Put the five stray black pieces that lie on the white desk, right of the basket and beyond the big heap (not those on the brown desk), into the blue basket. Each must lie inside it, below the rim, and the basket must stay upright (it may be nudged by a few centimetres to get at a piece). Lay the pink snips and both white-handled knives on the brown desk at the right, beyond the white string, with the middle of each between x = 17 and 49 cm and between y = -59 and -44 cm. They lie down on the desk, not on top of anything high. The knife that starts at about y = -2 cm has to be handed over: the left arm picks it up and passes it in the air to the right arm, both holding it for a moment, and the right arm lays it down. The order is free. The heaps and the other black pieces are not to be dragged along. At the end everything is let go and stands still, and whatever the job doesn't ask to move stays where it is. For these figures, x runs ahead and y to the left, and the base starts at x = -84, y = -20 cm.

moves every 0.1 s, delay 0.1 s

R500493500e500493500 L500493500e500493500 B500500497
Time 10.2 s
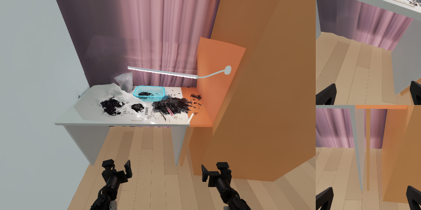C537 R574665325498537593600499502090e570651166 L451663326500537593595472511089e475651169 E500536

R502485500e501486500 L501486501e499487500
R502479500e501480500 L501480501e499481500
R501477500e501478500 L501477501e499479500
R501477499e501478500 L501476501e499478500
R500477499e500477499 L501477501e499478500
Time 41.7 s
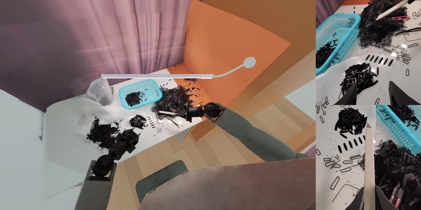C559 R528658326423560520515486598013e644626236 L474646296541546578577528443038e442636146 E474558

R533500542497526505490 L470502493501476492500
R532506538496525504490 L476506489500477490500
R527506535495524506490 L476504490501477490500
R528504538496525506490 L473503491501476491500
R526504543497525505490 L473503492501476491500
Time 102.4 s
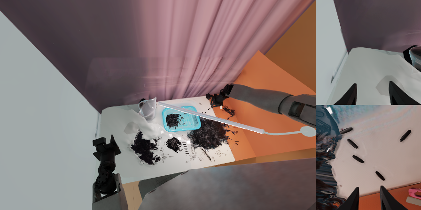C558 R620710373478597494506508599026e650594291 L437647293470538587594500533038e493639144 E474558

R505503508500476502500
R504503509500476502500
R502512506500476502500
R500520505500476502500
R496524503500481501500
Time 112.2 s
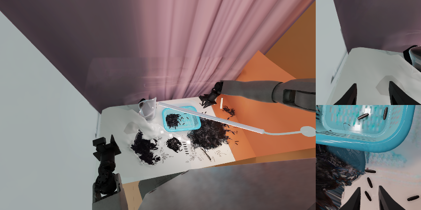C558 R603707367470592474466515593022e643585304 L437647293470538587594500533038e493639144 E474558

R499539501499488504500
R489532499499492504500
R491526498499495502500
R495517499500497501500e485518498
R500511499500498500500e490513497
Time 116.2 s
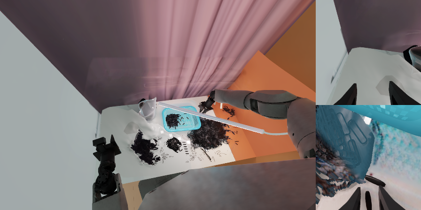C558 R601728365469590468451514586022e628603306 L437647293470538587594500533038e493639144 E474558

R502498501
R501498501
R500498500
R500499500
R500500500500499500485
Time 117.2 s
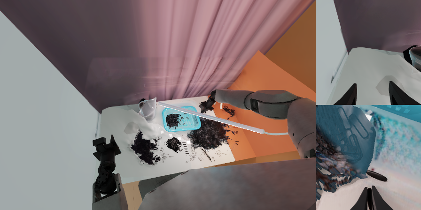C558 R602728365470590468451514586005e630601306 L437647293470538587594500533039e493639144 E474558

R497500499
R497500499
R498499500
R498499500
R500489500
R502479500501501500500
R504463502502503499500
R513468504502504498500
R514459509503504498500
R496453502504506497500
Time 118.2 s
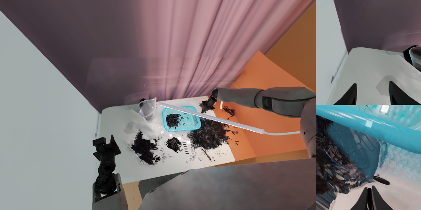C558 R603718364471591470455514588005e639593304 L437647293470538587594500533038e493639144 E474558

R489464498502504499500
R483460498503506499500
R465469491504509497500
R446476482505509498500
R439489482505508498500e501504496
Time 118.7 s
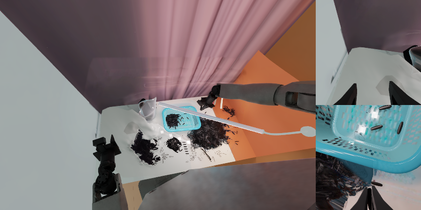C558 R584702360472594483469508595005e646585301 L437647293470538588594500533039e493639144 E474558

R435495479504508498500e494513498
R445518479504509498500
R459541474502508497500
R480547482501507497500
R494542492501505498500
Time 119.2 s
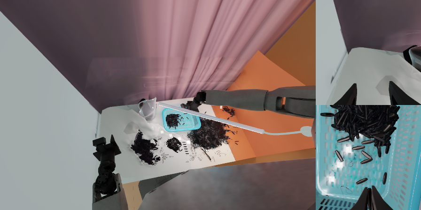C558 R560715354473596494483501599005e641593301 L437647293469538587594500533038e493639144 E474558

R503529499501504498500
R506520502501503498500
R503508501
hold
R502497502
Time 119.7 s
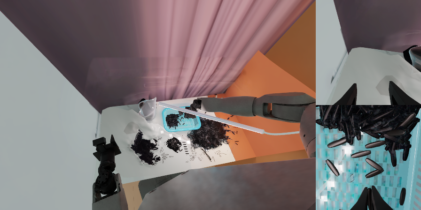C558 R562723353475597496486501599005e637599301 L437647293470538587594500533039e493639144 E474558

R503497502
R503497503
R502497502
R501497502
R501497501
R501498501
R501498501
hold
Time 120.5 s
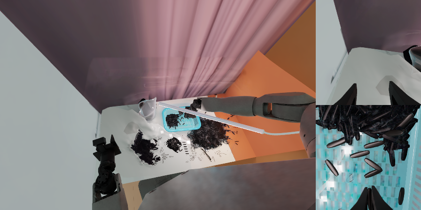C558 R562723354475597496487501599005e637599301 L437647293470538587594500533039e493639144 E474558

hold
R501490500500498500518
R502481499499496500518
R503465501499493500511
R505454504500490499500
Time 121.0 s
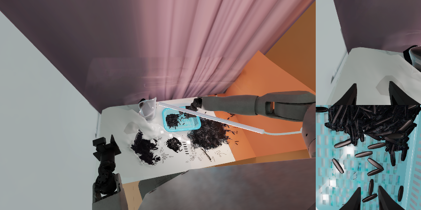C558 R562717353475597493482503598022e640595301 L437647293470538587594500533039e493639144 E474558

R525455510500485499500
R545462517500482499500
R565481522500483498500
R573496523499484498500
R574506519499485497500e509496492
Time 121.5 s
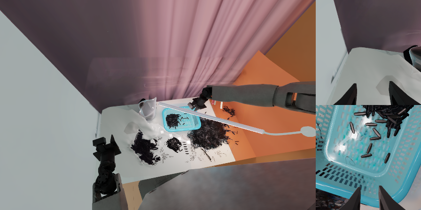C558 R583701361478596485453503588022e647584301 L437647293470538587594500533039e493639144 E474558

R570507517498484498500e505501493
R564520513498484498500
R563532509497485497500
R531536506498490499500
R505540500499494500500
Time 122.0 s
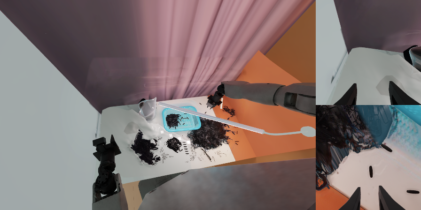C558 R616712368487597478432507573022e645588301 L437647293470538588594500533039e493639144 E474558

R490535495499495500500
R490529494499496500500
R495519497
R500512498
R502505498
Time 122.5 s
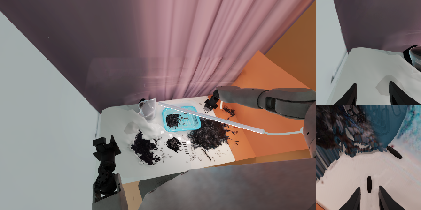C558 R612722368487596477429507570022e638596302 L437647293470538587594500533039e493639144 E474558

R501503498
R500502497
R500502498
R499502497
R499502497
R499501497
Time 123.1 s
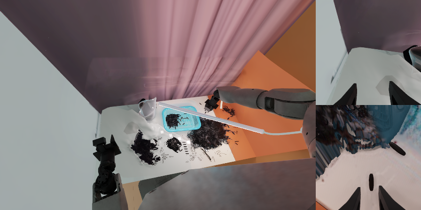C558 R613723367487596477429507570022e638596302 L437647293470538587594500533039e493639144 E474558

hold
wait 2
R498500499
R495501497
R494502496
R495502496
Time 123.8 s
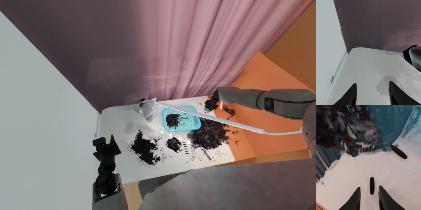C558 R612724366487596477429507570022e638597302 L437647293470538587594500533039e493639144 E474558

R497503498
R499504499
R499505499
R500505500
R500504500
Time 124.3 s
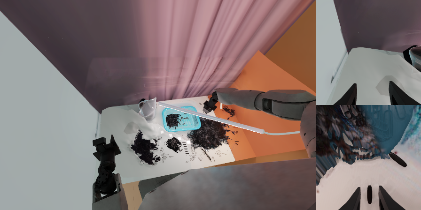C558 R611726366487596477429507570022e636598302 L437647293470538587594500533039e493639144 E474558

R500503500
R499502499
R500502499
R500502500
R500502500
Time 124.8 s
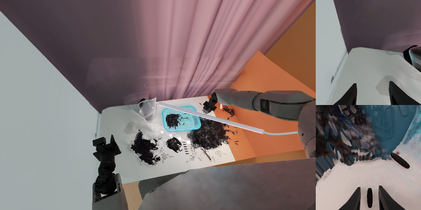C558 R611728366487596477429508570022e635600303 L437647293470538587594500533039e493639144 E474558

R499502500
R499502499
R500503499
R500503499
R500500500
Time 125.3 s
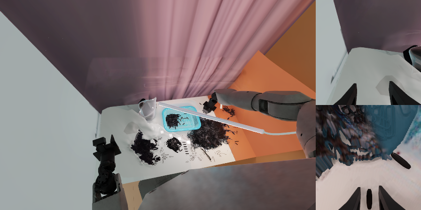C558 R611728366486596476428507569022e634600303 L437647293470538587594500533039e493639144 E474558

hold
R500499500
R500498499
R501498499
R502498500
R501498500
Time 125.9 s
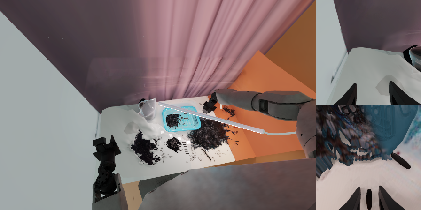C558 R611728366487596477429507570022e635600303 L437647293470538587594500533039e493639144 E474558

hold
R501499500500500501484
R500499499500500501484
R500499500500500500495
R499498501
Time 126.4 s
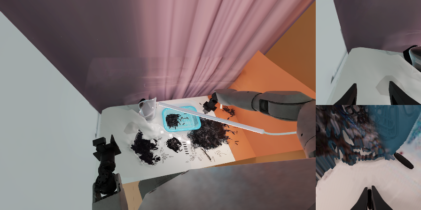C558 R611728365487596476428507569005e635599302 L437647293470538587594500533039e493639144 E474558

R499499501
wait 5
R500489500500498500500
R501479500501497501500
R503462499501495500500
R509448503503493499500
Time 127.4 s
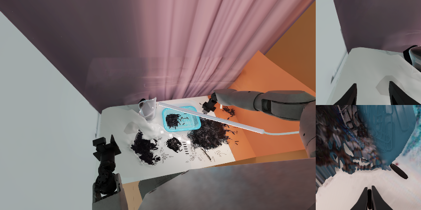C558 R608724363486596475425506566005e638596302 L437647293470538587594500533039e493639144 E474558

R492448502505489499500
R469454498506485499500
R444473491505483500500
R430487487505483501500
R430494487505483500500
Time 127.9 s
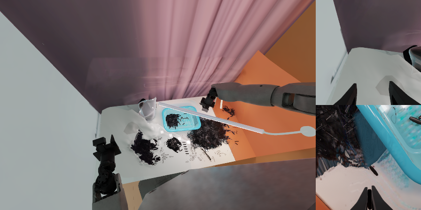C558 R591707363493598484412502547005e644587302 L437647293470538587594500533039e493639144 E474558

R432495486504483500500e481518506
R438507488505483500500e476525505
R442520487505482500500
R468536484502485499500
R487540490501490500500
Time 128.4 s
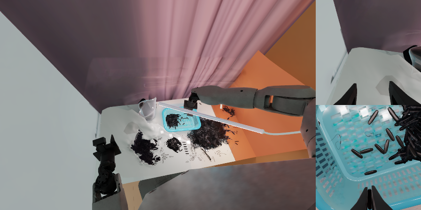C558 R561713358497600492402499519005e634596306 L437647293470538587594500533039e493639144 E474558

R503530500502495499500
R510520502501497497500
R505508501
R502501500
R501498500
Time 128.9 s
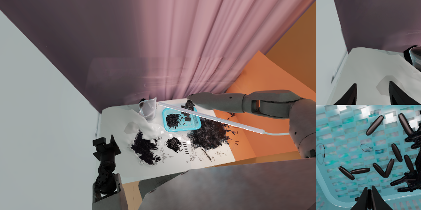C558 R562723358499600493401500514005e628602306 L437647293470538587594500533039e493639144 E474558

R503498500
R503498500
R503498501
R503498501
R502498501
R501498500
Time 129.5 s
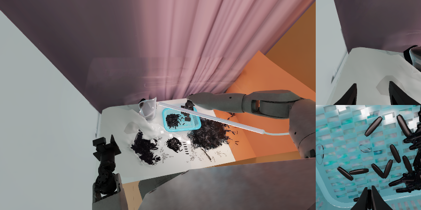C558 R562723358499600493401500513005e629601306 L437647293470538587594500533039e493639144 E474558

R501498500
hold
R501499501
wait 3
R501490499501498501522
R502482499501496501522
R503468501502493502513
R503458503504491502500
R515453516507487503500
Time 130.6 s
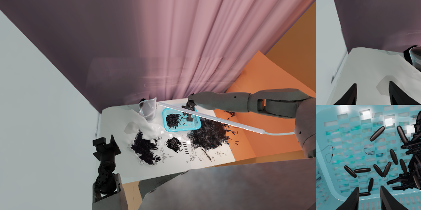C558 R563711356497600496400497500026e636595305 L437647293470538587594500533039e493639144 E474558

R527455527509482504500
R543473538508483504500
R553490543507485503500
R554500544507486502500
R551503540507486502500
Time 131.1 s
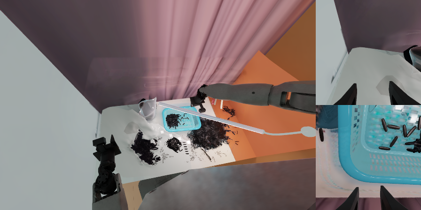C558 R583702376488599508406491468026e644585303 L437647293470538587594500533039e493639144 E474558

R549504540507486502500
R550504541506486502500
R545514537507486503500
R538526532508487503500
R515534514504490502500
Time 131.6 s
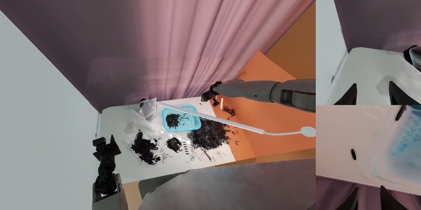C558 R608710392481597516417494444026e642587304 L437647293470538587594500533039e493639144 E474558

R497537501501494501500
R488531498500496502500
R491524502501497501500
R495515504e487516499
R498509504e490512498
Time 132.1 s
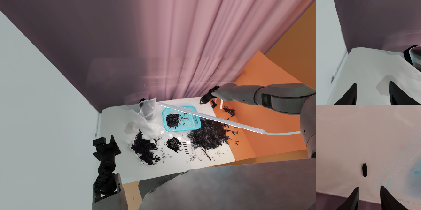C558 R605722394479596517421493440026e634595307 L437647293470538587594500533039e493639144 E474558

R500507498
R501505496
R498501498
R498500499
R498500499
